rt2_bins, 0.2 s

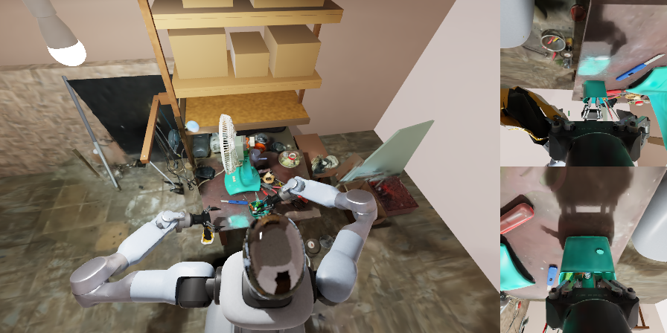R 468 -15 55, -14 71 -69, -98 -20 -1, 21. L 377 181 140, 26 -87 -42, 96 29 1, 103. Camera -117 61 1216, 62 -2 -78, -1 -100 2

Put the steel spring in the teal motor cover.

0 127 125 137 128 128 128 207 128 128 128 128 128 128 0
